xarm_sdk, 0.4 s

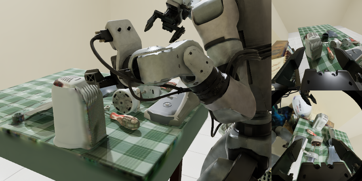R 231 -26 238, 0 88 -48, 93 18 32, 82. L 156 289 195, 91 -32 -28, -32 -95 5, 82. Camera -208 672 337, 57 -75 -32, -80 -60 0
right.set_servo_cartesian([230.9, -25.6, 238.2, 145.8, -54.7, 129.9])
right.set_gripper_position(850)
left.set_servo_cartesian([156.0, 289.3, 195.2, 170.6, -73.7, -9.4])
left.set_gripper_position(850)

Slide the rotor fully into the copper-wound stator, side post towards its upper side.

right.set_servo_cartesian([199.5, 28.1, 221.3, 149.1, -36.8, 154.3])
